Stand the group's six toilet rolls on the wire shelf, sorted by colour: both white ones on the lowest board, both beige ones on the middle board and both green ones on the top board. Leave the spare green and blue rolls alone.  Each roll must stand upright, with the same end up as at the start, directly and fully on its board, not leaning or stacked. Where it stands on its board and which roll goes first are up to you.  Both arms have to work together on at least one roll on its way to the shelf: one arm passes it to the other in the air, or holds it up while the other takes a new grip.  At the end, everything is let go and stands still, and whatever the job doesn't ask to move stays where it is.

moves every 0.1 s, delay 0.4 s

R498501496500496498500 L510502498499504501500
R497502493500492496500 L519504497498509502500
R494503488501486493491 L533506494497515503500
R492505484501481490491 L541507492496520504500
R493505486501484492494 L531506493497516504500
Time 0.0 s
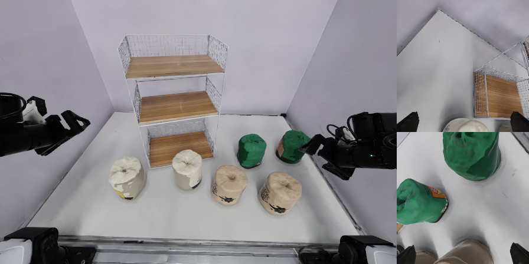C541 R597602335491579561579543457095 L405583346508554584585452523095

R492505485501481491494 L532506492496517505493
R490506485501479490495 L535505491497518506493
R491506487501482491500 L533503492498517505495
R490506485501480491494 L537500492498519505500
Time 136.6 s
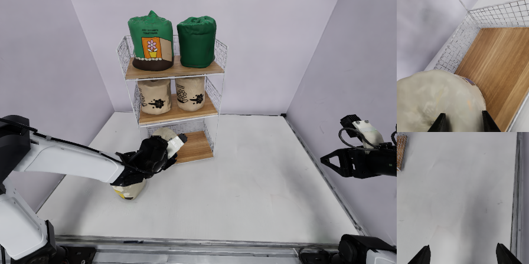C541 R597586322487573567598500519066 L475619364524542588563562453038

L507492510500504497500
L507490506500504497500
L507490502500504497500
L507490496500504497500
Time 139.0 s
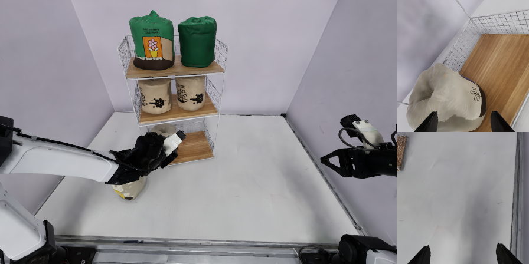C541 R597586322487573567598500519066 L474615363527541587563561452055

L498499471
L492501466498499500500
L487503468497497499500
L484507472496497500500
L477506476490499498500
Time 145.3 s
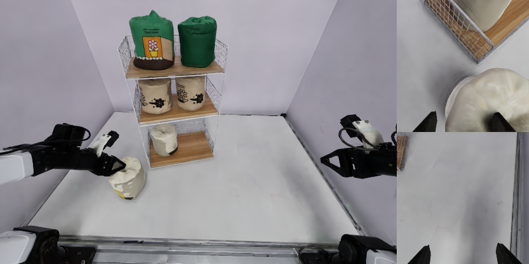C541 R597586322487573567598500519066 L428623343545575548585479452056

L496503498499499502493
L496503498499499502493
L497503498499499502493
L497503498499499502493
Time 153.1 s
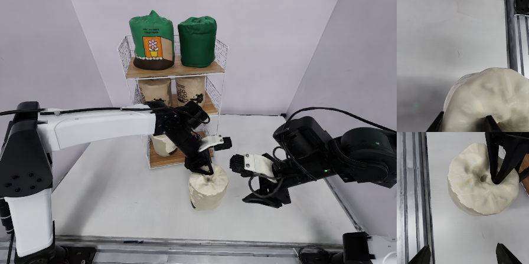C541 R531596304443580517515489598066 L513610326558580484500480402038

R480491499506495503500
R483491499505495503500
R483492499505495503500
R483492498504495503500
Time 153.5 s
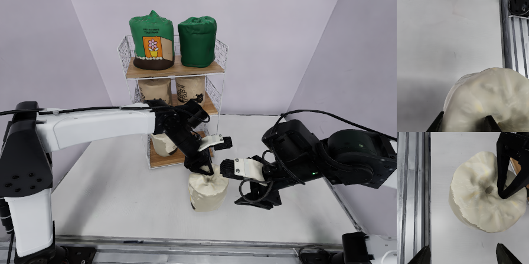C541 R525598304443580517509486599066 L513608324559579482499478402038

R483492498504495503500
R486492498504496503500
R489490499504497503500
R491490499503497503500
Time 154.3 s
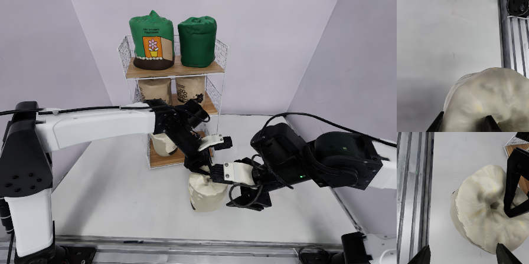C541 R520599303442580516504482598066 L513608324559579481498478402038

R496495500
R497498500
hold
hold
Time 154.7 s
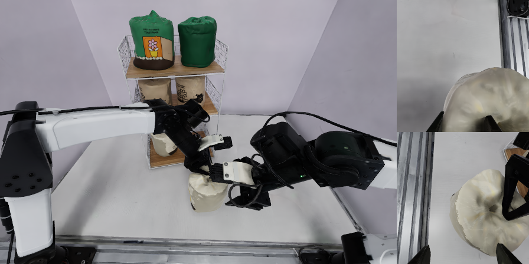C541 R519597303441579517503481598066 L513608324559579481498478402038

hold
hold
hold
R489500504
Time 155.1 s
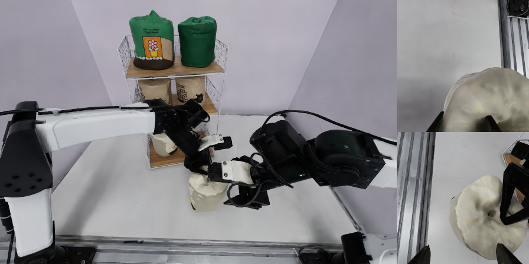C541 R518596303440578517502480598066 L513608324559579481498478402038

R477500509500501501500
R473506510
R477512509
R486517506
R492517504
R496517502
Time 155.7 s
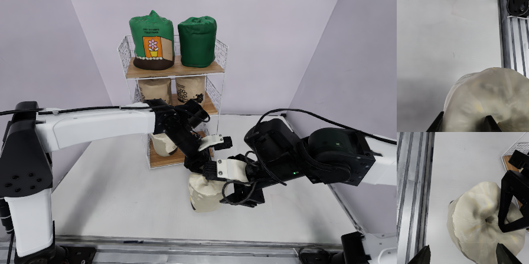C541 R514596304440578517502480598066 L513608324559579481498478402038

R499522500
R499523500
R499522499
R500519499
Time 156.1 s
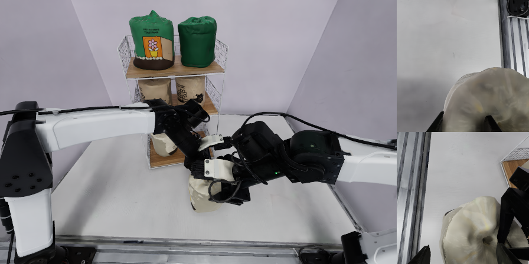C541 R509599307439577518502479598066 L513608324559579481498478402038

R501518499
R501518499
R501520499
R501521499498501498500
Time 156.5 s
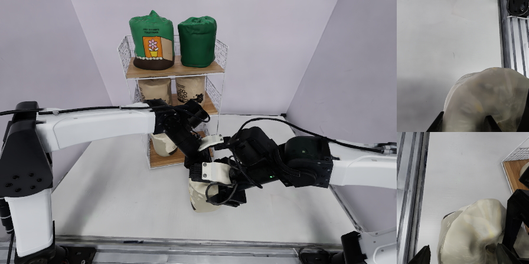C541 R507602307438577518502478598066 L513608324559579481498478402038

R503518498498501498500
R504515498498501499500
R505512497498501499495
R505512497497501498495
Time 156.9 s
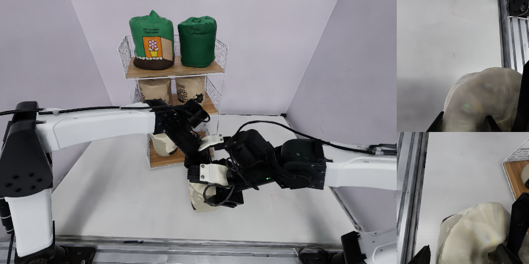C541 R506604308438576518502478598066 L513608324559579481498478402038

R505511497497501498493
R506511497497501498493
R505511497498501498493
R505509498498501498493
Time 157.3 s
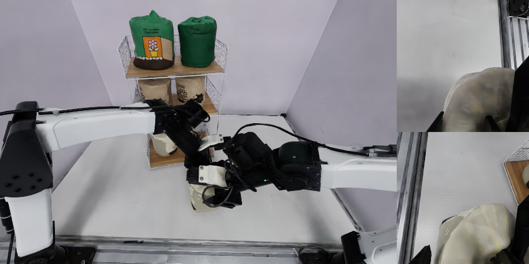C541 R505606308437576519502478597063 L513608324559579481498478402038

R505507498497501498493
R505505497498501498493 L499498500
R504504497498501498493 L499497500
R504504498498501498493 L499498500
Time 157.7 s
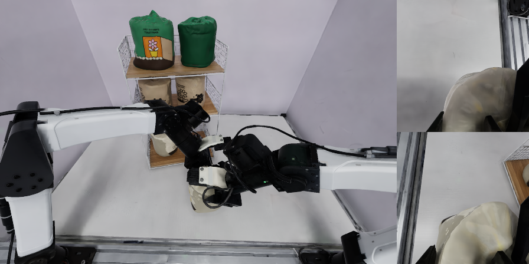C541 R506607308437576519502478597054 L513609324559579481498478403038

R504504498498500498493 L500498500
R505504498498501498493 L500498500
R505504499498501498493 L500498500
R505504500499501498493 L499498500
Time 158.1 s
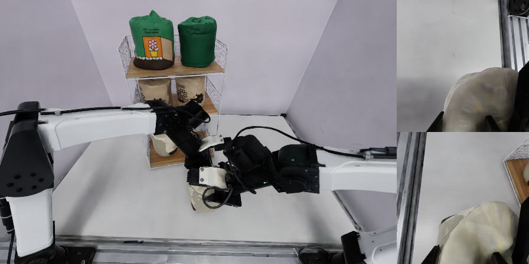C541 R506607308437576519503478598046 L513609324558579481498478403038

R505503500499501498493 L499498499
R504503500499500498495 L499498499
R504503500500500498495 L499498499
R504503499500500498506 L499498499
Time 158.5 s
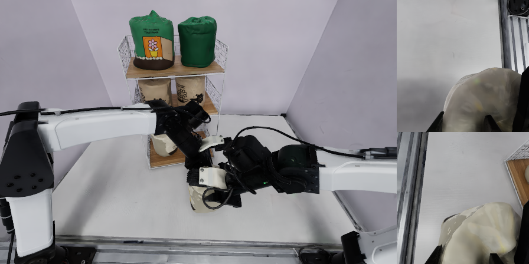C541 R506608307437576518503479598041 L513609324558579481498478402038

R504503498 L500498499
R504503499 L499498499
R503503500 L499498499
R503503500 L499498500
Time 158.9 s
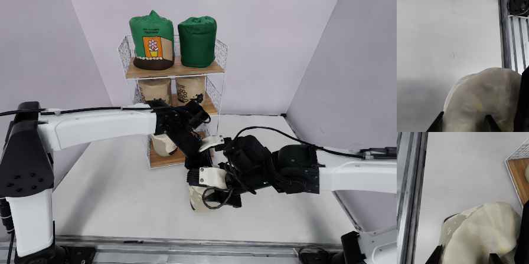C541 R506608307437576518503479598041 L513609324558579481498478402038

R502503499 L499498500
R501502499 L499499500
R501502499 L499499500
hold
L499499500
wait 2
L498498500500500500514
L498498500500500500512
L498498500500500500511
R488486506503500506500 L498500501
R478475510505500511500 L491494502
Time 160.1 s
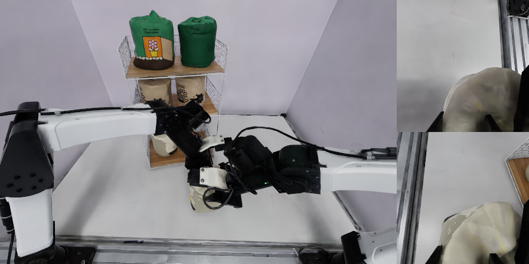C541 R506608307438576518503480598040 L514609324559579481498478402040

R477474511505500512500 L483486504
R477475510505500512500 L476476506
R479478509505500511500 L472467507
R483484507504500509500 L466472503500498502506
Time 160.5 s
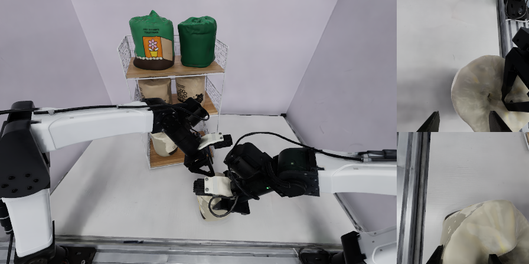C541 R513615304447584513501485599039 L513606324560578482498479402052

R489489505503500506500 L460481499498495503506
R493494504502500504500 L462493496497494505500
R495497506504501503500 L458503495496492506500
R497500508506502503500 L457510496495490507500
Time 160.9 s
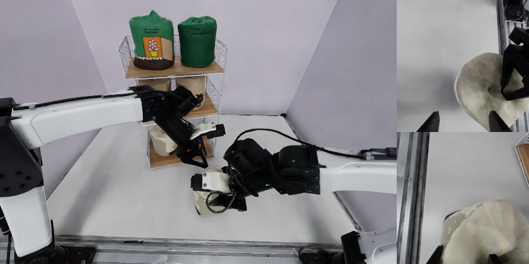C541 R509611306443580516502482598039 L507597328561577484499480402053

R499503510508503503500 L454516497494488508500
R502506508507503501500 L466515499494490508500
R504510509509504501500 L466514500495488507500
R505511511511505501500 L463516500495487508500
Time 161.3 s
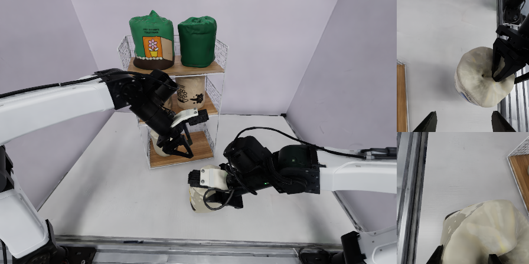C541 R506608307438577518503479598039 L495588328564576489505482402057

R504511513514506502500 L454520500495484509500
R504508509512504502500 L464516503496487508500
R502504511513505503500 L464515503497486507506
R502503513514506504500 L462517502497485507506
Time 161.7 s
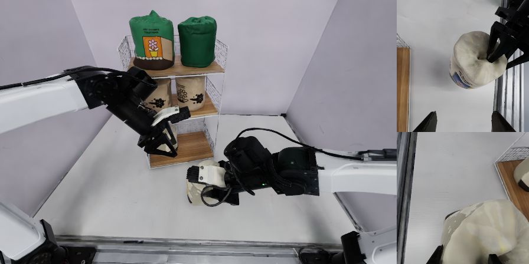C541 R505608311436572526508473596039 L484586327564577493514480403057

R502504516516507505500 L454522502496482508500
R503505512514506503500 L464518503497485507500
R503504514514507503500 L465516503498484507500
R502504516516509504500 L463518503497483507500
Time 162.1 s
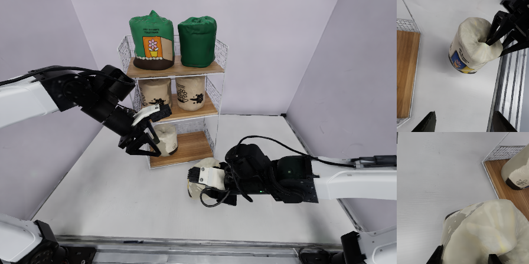C541 R505610314436569535514465593039 L474584327564577500524480405059

R503507517516509504500 L458522504496481507500
R504509520517512504500 L454519505498478507500
R504506524518514505500 L453517504499478506500
R503501522516513505500 L461519503498481506500
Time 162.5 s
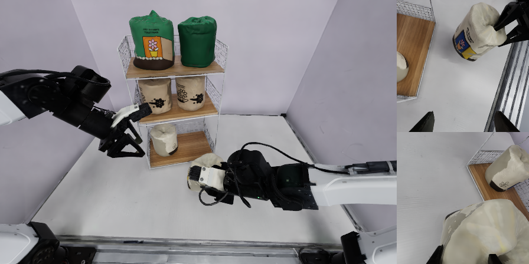C541 R505609319435559548523455586039 L461584326563577511538482409063

R504498514512509504500 L459519504499479506500
R505496507508505502500 L458519504499477506500
R506497501506503501500 L465520505497481506500
R506502499504502499500 L462518506499479505500
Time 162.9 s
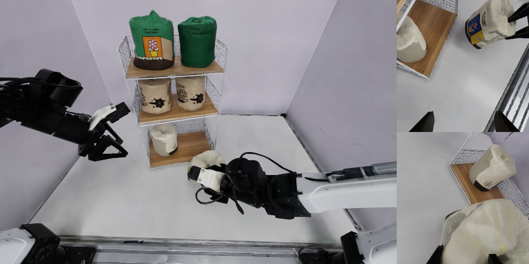C541 R504613325439549562534445577039 L447583326559576526554486417063

R507505498503501497500 L461518506499478505500
R507507497502501497500 L468521507497481505500
R507507497502500497500 L469516507499481505500
R504504498 L472516508498483505500
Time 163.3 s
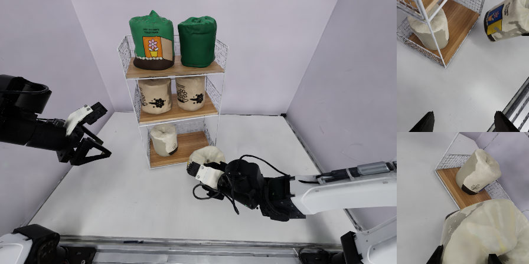C541 R504610328440542568541442571039 L436583326553574541568490428063

L470519508497482505500
R500496500 L475518509496484504500
R499496500 L479516509497486504500
R500497500 L481516509497488503500
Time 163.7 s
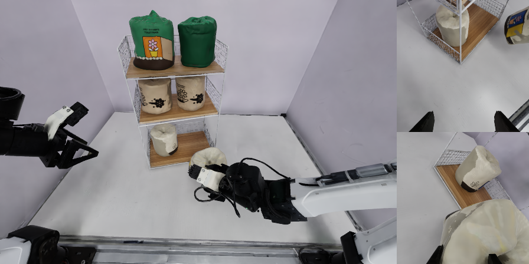C541 R505613328441542569539440570039 L427582325545571553579495439063

R500498500 L481516509497488503500
L482515510497488503500
L484514510497490503500
L484514511497490503500
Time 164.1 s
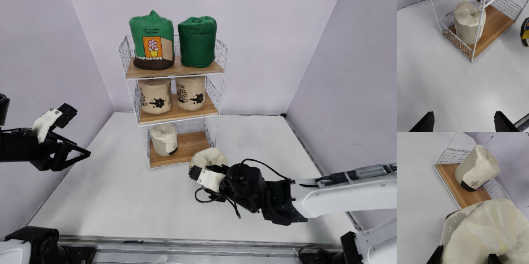C541 R506613328442541570539439569039 L421583324538570560586498449063

L483513511497489503500
L485513511497490503500
L488513511496492502500
L490513512496494502500
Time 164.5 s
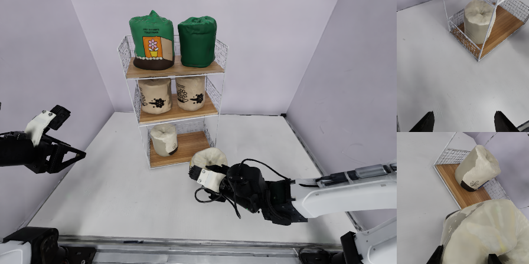C541 R506612328442541570539439569039 L417583324533569564589499455063

L492513512495494502500
L494513512495495502500
L495513512495496502500
L494513512496496502500
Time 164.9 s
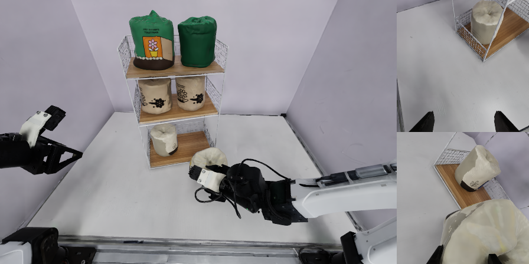C541 R506612328442541570539439569039 L415583324529569566591500459063

L495512510496497501500
L497509507497498501500
L498503504
hold
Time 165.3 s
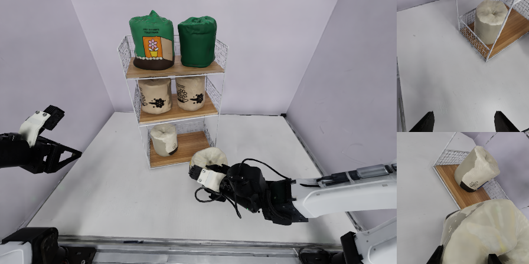C541 R506612328441541570540439569039 L414584325527569567592500462063

hold
hold
hold
hold
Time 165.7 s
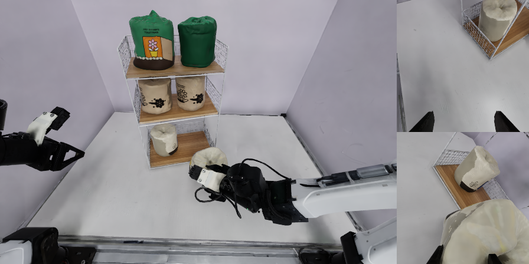C541 R506612328441541570540439569039 L413587327525572565593500464063

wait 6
R497501511
R494501523499501499500
R491502533
R488501542
R486503542
R485504540
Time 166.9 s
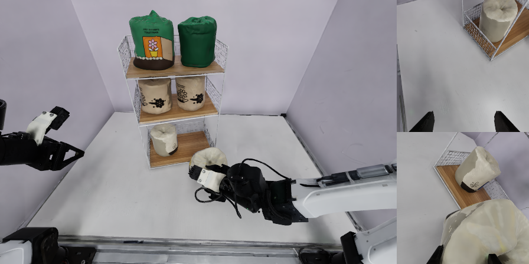C541 R505612328441541569539439569039 L412586327525572565593500464063

R484503540
R484502540
R485502540
R486503540
